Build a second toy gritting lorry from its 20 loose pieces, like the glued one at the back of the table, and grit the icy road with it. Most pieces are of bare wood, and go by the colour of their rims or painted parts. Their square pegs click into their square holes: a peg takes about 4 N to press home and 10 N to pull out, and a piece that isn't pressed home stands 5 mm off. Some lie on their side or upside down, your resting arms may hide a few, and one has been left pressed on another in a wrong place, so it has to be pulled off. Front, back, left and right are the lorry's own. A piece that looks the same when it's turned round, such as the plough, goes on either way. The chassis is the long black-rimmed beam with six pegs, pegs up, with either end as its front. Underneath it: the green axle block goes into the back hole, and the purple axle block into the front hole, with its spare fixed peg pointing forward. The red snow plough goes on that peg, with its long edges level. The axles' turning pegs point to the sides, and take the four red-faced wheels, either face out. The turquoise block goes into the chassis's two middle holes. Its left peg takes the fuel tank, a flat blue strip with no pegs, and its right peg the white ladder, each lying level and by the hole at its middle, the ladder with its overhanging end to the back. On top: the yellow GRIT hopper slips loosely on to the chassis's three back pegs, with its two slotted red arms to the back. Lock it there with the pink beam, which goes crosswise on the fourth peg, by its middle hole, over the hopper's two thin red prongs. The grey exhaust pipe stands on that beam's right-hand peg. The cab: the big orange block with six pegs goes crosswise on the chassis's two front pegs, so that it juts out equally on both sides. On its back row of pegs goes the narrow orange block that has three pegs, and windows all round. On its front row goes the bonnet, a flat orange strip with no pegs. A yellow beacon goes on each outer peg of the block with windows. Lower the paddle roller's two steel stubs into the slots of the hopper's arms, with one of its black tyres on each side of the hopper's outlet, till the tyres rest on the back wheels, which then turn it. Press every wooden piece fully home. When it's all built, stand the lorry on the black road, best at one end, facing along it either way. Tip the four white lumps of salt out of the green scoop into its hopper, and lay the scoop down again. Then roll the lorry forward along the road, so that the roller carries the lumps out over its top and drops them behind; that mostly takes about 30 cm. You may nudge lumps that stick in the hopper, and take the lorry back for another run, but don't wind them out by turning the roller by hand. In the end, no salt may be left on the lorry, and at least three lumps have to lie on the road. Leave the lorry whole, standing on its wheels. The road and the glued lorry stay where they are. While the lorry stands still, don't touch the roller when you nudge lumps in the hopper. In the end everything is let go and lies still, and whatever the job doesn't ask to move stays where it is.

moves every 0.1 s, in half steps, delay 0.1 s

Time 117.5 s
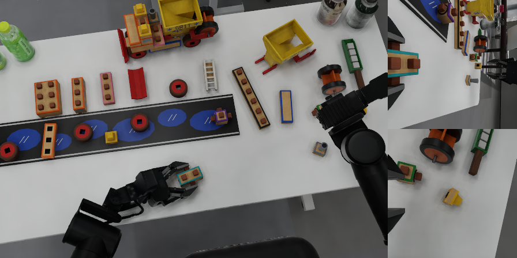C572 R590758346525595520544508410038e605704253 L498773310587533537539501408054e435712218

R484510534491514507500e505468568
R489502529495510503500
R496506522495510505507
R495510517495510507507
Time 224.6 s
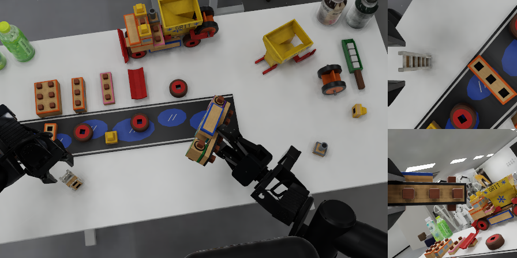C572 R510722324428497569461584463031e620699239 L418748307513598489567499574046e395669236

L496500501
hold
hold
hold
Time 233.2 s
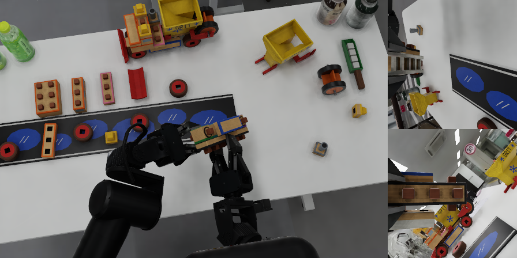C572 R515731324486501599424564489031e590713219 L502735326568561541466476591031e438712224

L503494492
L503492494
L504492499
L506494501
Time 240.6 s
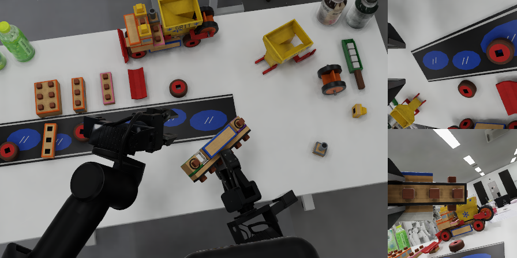C572 R513733315458491590466594494031e606708229 L486736333546580539509452587041e423702235

R495508481512484474490 L476516537515518531500
R495508481512484474490 L478516535515520531500
R495508483512486474490e519488507 L478516535515520531505
R497508483512486474490e519488505 L478516537515520531505
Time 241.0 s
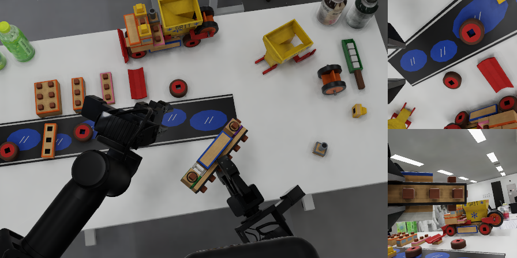C572 R513734311446491584485599500031e611705232 L481740340533585542532448579042e420698241

R497510481512484474490 L478516535515520531500
R497512479512484474490 L478514535515520531500
R495508481512484474490 L478516535515520531500
R495508481512486474490 L478516537515518531500
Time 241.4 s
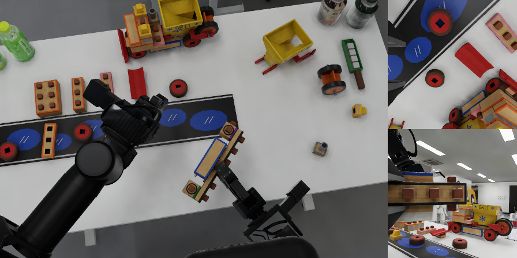C572 R512736307436495577503600509031e616703234 L476745347520586547555450567045e420694246

R497506483512486474490 L478516535515518533500
R497506481512484476490 L482514536515520531500
R497504481512484476490 L484514534513522531500
R497506483512486474490 L480516533513520531500
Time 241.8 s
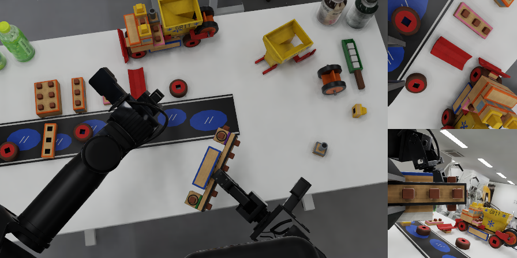C572 R511737303427502568523595521031e620699238 L469749354505583555576461552045e420691251

R497506483512486474490 L482514536515520531500e513496518
R497506481512484474490 L482516536515520531500e515496517
R497504481514484476490 L484520534514520529505
R497504483514484476490 L482522534513520531505
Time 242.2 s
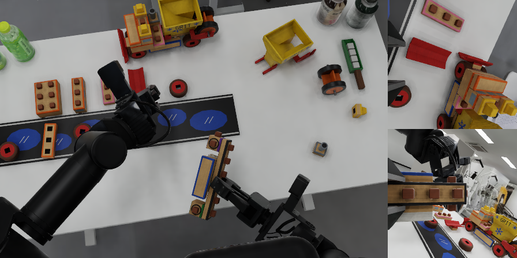C572 R511739299421510561537587534031e624695241 L465753361495577564589475537047e422690255

R496506485512486476490 L485528532512518528507
R498502488509488479490e513486504 L490530527510516524500
R498500489507492485490e510490500 L493526519509512520500
R501500494506494489490 L495522515506510515505
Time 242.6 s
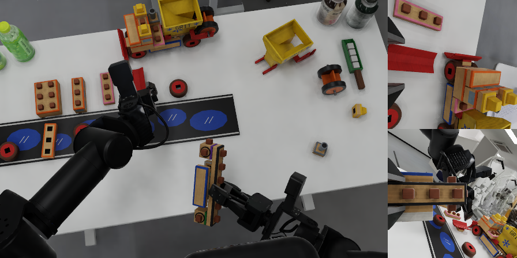C572 R510740297418518555546577544031e627692243 L461759366489570571596489526053e425689258

R499502494506494491490 L498518514504508511505
R501500496505496493490 L498514512505506509500
R499500496503498494490 L500510510505506507500
R499502496501498494490 L501510508503506507500
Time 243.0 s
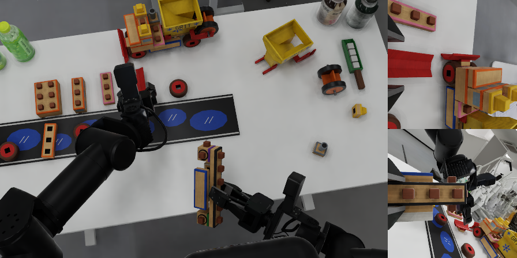C572 R510740296418521553549573548031e628690244 L459763368487567573598496521058e428690259

R497500495501496494490 L500508510503506507500
R499500496503496494490 L502508511503506505500
R499500496503496494490 L502508511503504505500
L503504507
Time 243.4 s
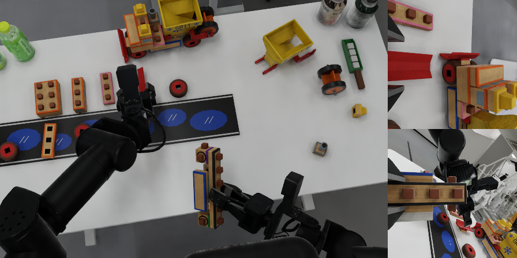C572 R510740295417524551551570550031e629690245 L458766370486565575598500518058e429690260

L506498503
L506496503
L506496503
L506496503
L506496503
L506496503
L504498501
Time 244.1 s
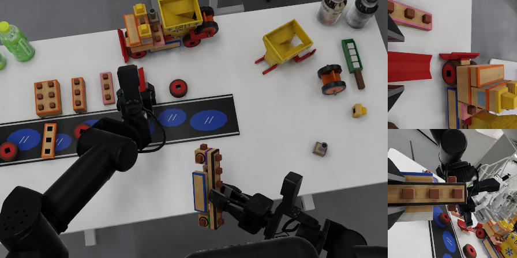C572 R510740294417524551551570550031e629689245 L458766370486565575598500518058e430690260

hold
hold
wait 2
L500510514
L498518526
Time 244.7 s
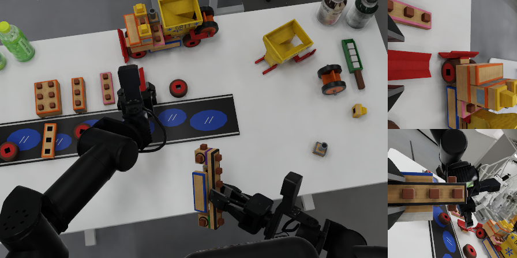C572 R510740294417524551551570550031e629689245 L459766371487565575599500517058e432690261

L496520526498500502500
L492516521
L494508513
L496506510
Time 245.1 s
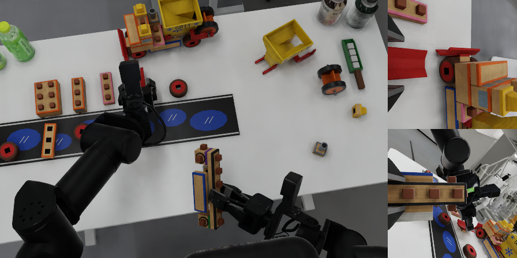C572 R510740294417524551551570550031e629689245 L458769375487565575599500517058e437690264

L496508512
L496510512
L496510512
L496508510
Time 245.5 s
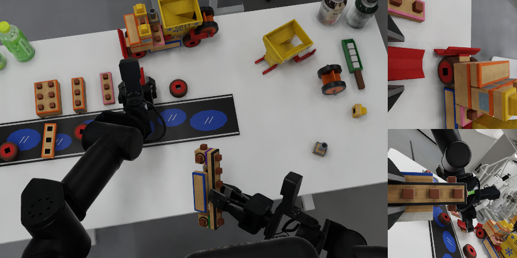C572 R510740294417524551551570550031e629689245 L458771377487565575599500517058e440690266

L497506508
L495504507
L497502504500500500460
L498500502500500500460
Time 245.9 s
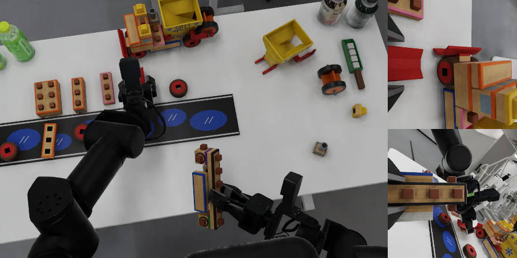C572 R510740294417524551551570550031e629689245 L458772379487565575599500517047e443690267

L498500502500500500460
L498500502500500500460
L498500500500500500460
L498500500500500500460
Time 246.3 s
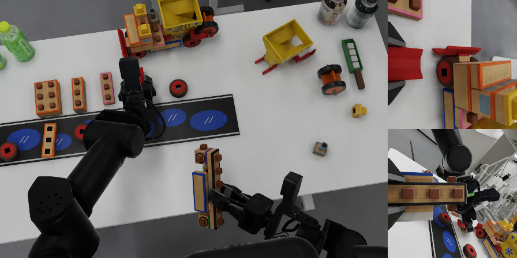C572 R510740294417524551551570550031e629689245 L458772379488565575599500517044e443689267

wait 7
R503498507505496495490 L515480482493506493490
R504496511510490489490 L530462464486510488490
R505494517512486488490 L530448462486512486490
R507492519512486488490 L536446463488514484490
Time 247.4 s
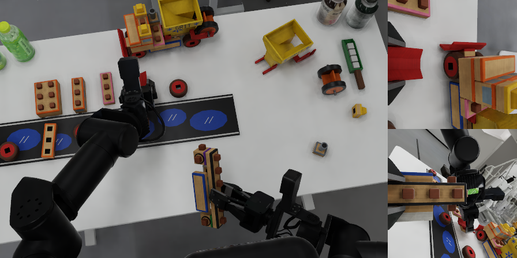C572 R510741295416527546552564557031e630687247 L462767372496572569599494511044e433687265

R507490521512486486490 L535446461488514484490
R505490519512486486490 L533446461486514486490
R505490521512486488490 L534446463486514486490
R507492519512486488490 L534444463488514484490
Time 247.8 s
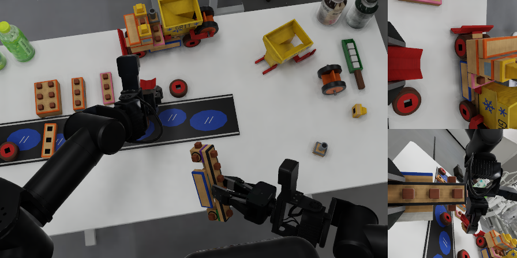C572 R512740298414532540551554566031e632683251 L470758363512579560599484502044e423683262

R507490519512488488490 L532446463488512484490
R504492515507494493490 L532448463486512486490
R499494508 L535446461486514486490
L534446463488514486490e487490496
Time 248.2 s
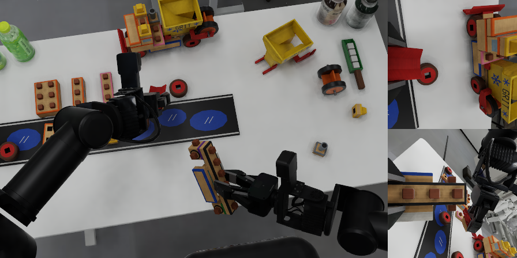C572 R513739300414535537551548572031e633680253 L476749355525582551596474496044e418680261

L532446463488512486490e488492496
L535448459485512483490
L533452461486514486490
L532448465488512486490
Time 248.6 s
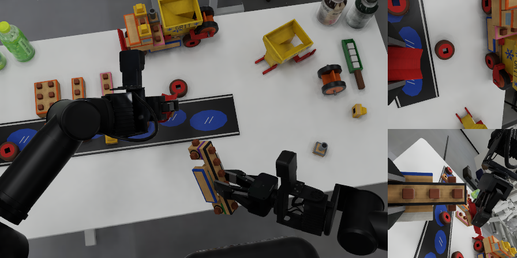C572 R513739300414535537551548572031e633680253 L484738346540584537592461490044e415677261

L533448461486512486490
L531450460486514486490
L532448463488514486490
L528454468488510486490
